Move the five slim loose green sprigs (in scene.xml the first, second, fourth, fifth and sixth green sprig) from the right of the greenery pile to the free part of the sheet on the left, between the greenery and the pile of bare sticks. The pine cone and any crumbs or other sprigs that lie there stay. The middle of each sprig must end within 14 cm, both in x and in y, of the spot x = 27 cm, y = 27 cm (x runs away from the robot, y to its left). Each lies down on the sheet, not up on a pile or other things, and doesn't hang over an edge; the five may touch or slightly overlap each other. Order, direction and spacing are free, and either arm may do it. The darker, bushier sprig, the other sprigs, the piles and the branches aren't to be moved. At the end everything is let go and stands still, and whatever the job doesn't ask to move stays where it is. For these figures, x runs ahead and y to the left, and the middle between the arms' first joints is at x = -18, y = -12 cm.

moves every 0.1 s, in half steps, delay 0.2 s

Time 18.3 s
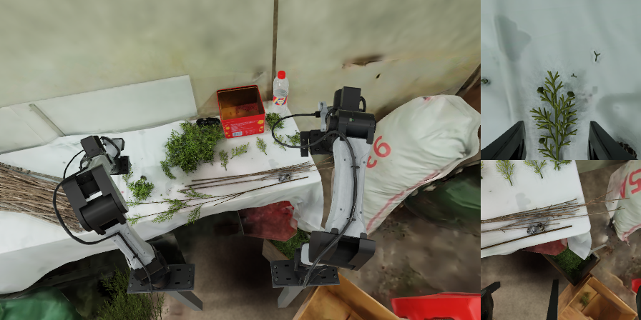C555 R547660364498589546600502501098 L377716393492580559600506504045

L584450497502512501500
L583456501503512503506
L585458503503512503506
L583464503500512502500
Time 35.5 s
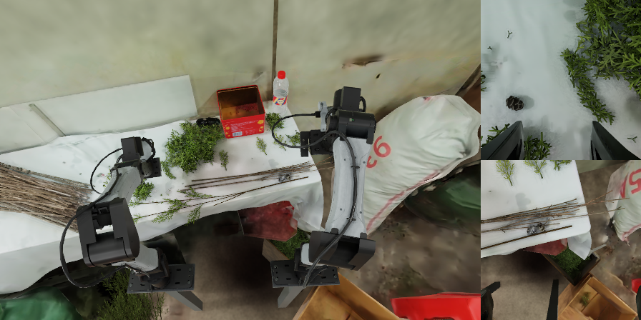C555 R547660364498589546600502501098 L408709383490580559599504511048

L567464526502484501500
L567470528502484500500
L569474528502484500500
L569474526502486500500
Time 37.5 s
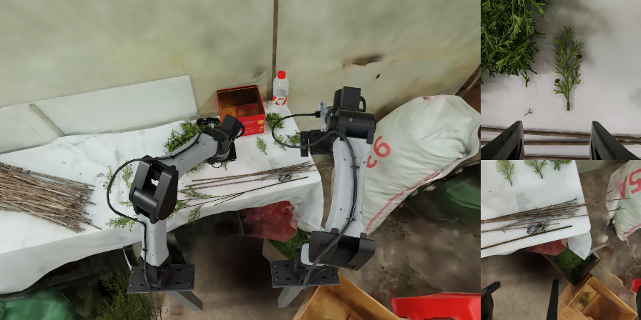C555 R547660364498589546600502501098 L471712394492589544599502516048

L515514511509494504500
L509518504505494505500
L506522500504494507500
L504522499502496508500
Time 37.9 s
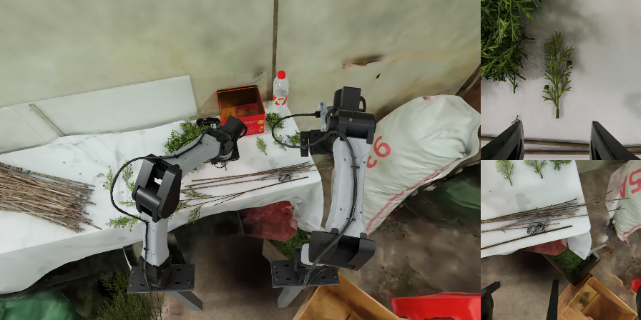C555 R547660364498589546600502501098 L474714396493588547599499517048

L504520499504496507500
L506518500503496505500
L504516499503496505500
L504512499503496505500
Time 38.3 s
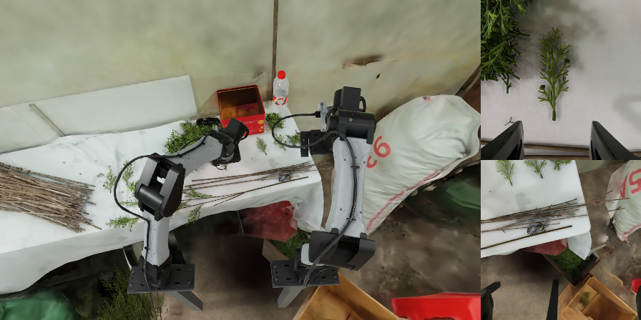C555 R547660364498589546600502501098 L475717396492588546599499517048

L501508498504496507500
L502504500504496507500
L502504500503496505500
L500502500503496505500
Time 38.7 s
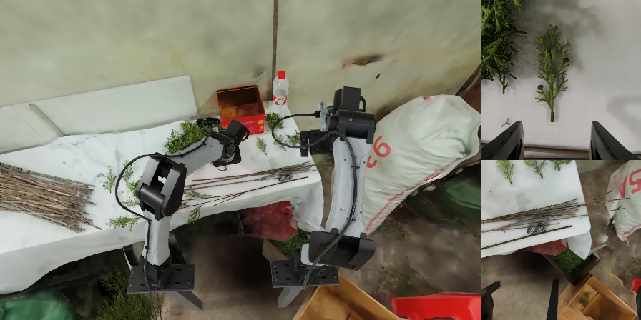C555 R547660364498589546600502501098 L475718396492588546598500517048

L500502500503496505500
L500500500503496505500
hold
hold
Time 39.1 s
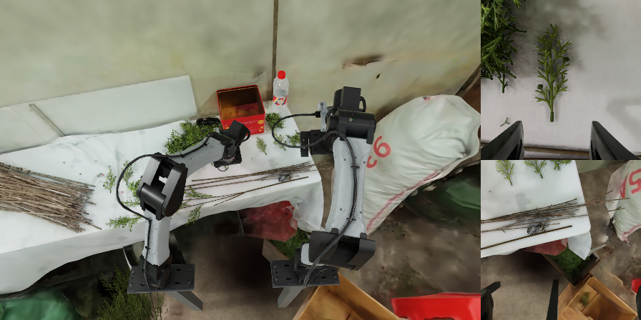C555 R547660364498589546600502501098 L475719396491588546598501518048

hold
hold
hold
hold
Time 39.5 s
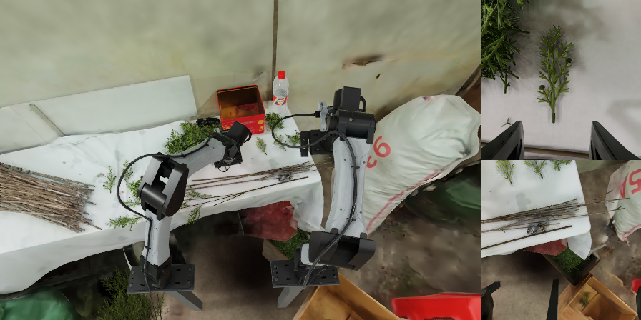C555 R547660364498589546600502501098 L475719396489587547598502519048

L498514515
L493528531
L491544537500502500500
L489542538
L488530534
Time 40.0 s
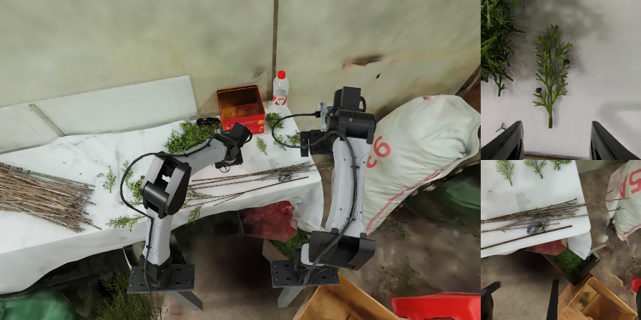C555 R547660364498589546600502501098 L476722398488588547598502519048

L490524525
L494522518
L495522514
L492522508
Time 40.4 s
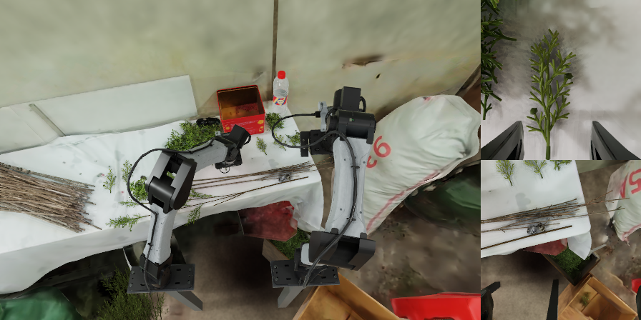C555 R547660364498589546600502501098 L475729402488587548598503520048

L489524505
L486526503
L486528502
L488526501496504499500
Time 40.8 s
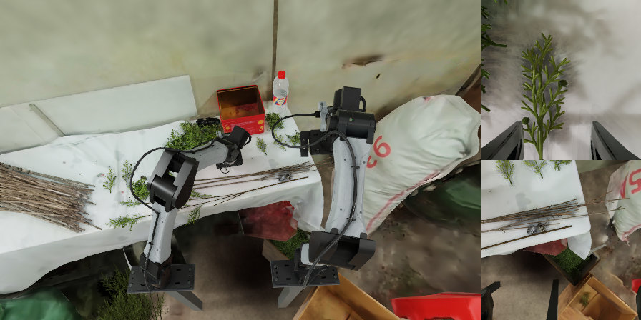C555 R547660364498589546600502501098 L475731403489586549598502519048

L487524499496504499500
L489518499496504499500
L489514499494502500500
L489512499496502499500
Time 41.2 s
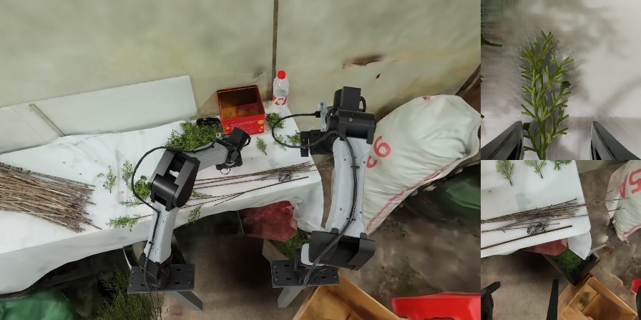C555 R547660364498589546600502501098 L475733404489586549598502519048

L490510501
L490508501
L490508501
L492508500
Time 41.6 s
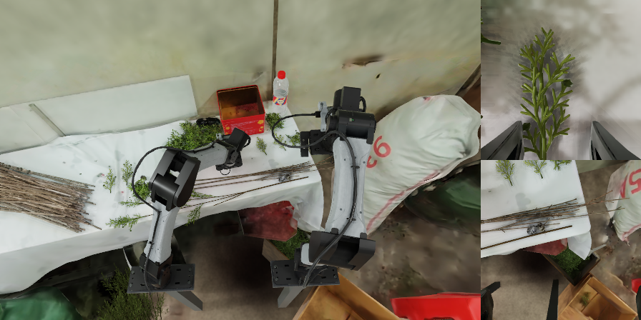C555 R547660364498589546600502501098 L475734403489586549598502519048

L495508497
L495508495
L495508495
L497506495
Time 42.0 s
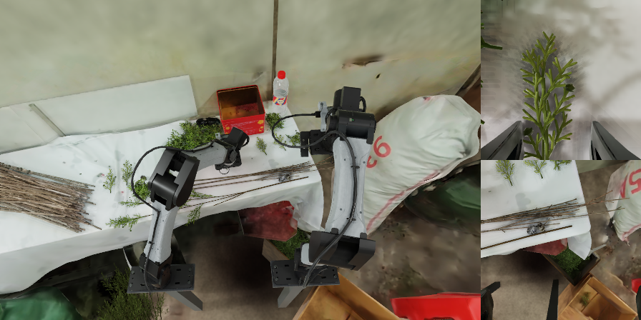C555 R547660364498589546600502501098 L474734404490587549598501518048

L496508493
L497506495496500501460
L496506493496500501460
L497506495496500501472
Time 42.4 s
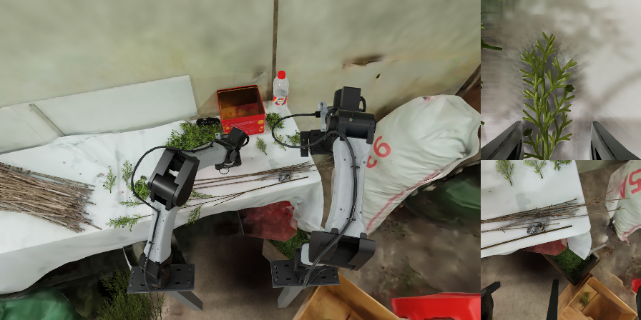C555 R547660364498589546600502501098 L474734404490587549598501518039

L499506494496500501472
L499506494496500501472
L504482507507500496490
L510458522516500492490
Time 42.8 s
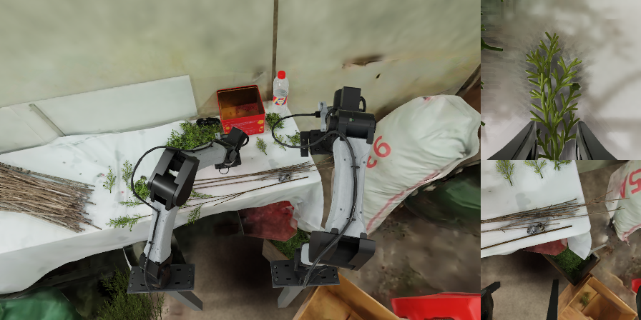C555 R547660364498589546600502501098 L474734404490587549598501518029

L510418524522500488490
L511378528528500487490
L508346523530500486490
L507358521528500489490
L504354515526500489490
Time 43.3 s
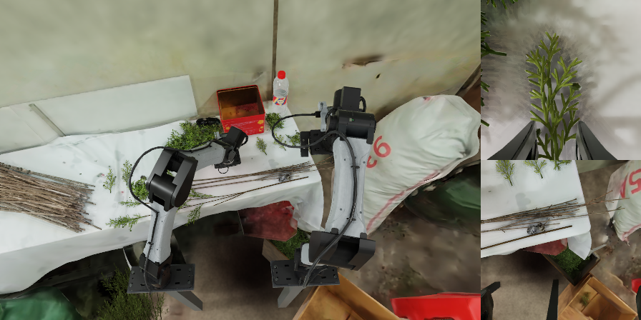C555 R547660364498589546600502501098 L474730405492586551598499518029

L501374512520500491490
L501376512520500491490
L508386523524500490490
L513398526524500490490
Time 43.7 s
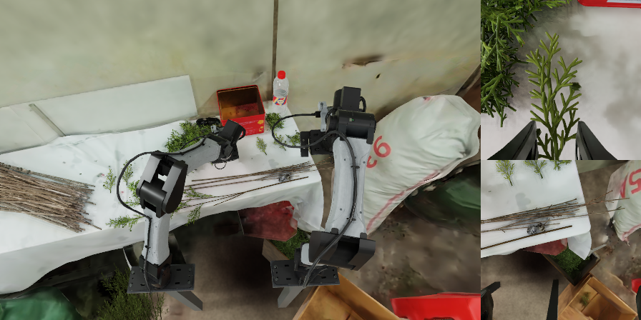C555 R547660364498589546600502501098 L472720403493584553598497518029

L515410525522500490490
L513416526520500491490
L513416526520500491490
L515416525520500491490
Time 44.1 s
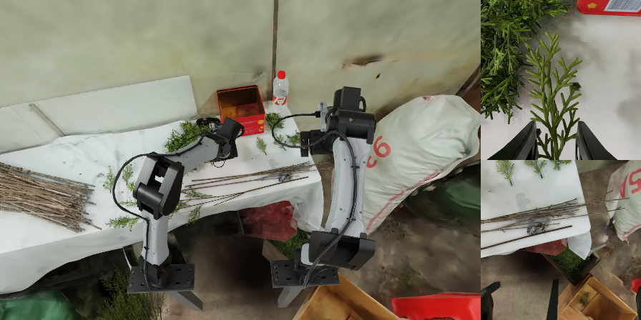C555 R547660364498589546600502501098 L472717403493584554598497517029

L511428520518498491490
L505452513513498495490
L501484506
hold
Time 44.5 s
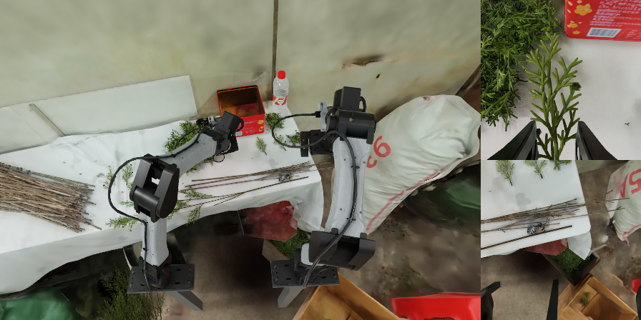C555 R547660364498589546600502501098 L474707406497580560598491517029

L500506502
L500506500
L500506500
L502508500
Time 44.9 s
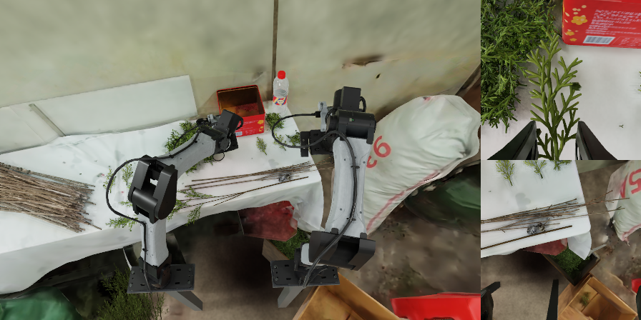C555 R547660364498589546600502501098 L474705406497579562598490517029

L501508498
L500508498
L500510498
L500508498
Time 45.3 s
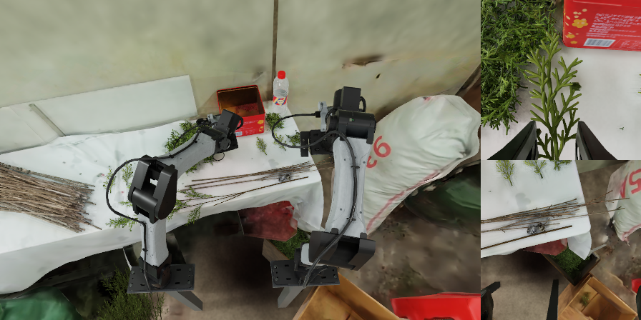C555 R547660364498589546600502501098 L473705407496578562598490518029

L500508498
L500508498
L500508498
L500508498
L500508498
L500508498
L500508498
L470500504
L442492509497502503490
L446492506
L436486506
L435484502498510500490
L425478505500512498490
L420468510501512498490
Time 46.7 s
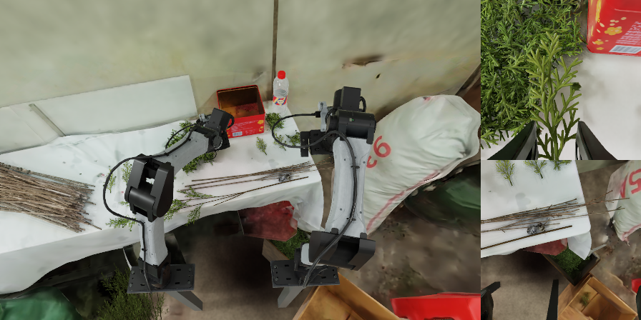C555 R547660364498589546600502501098 L464708408493580560598493520029

L422466510501514498490
L428470508501516498490
L427474506500516500490
L425474507500516500490
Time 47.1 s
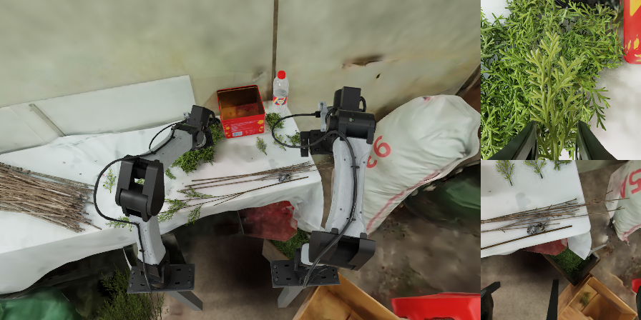C555 R547660364498589546600502501098 L447707411493582557598494520029

L427472506500518500490
L427472506500518500490
L428470508500518500490
L431468513500518500490
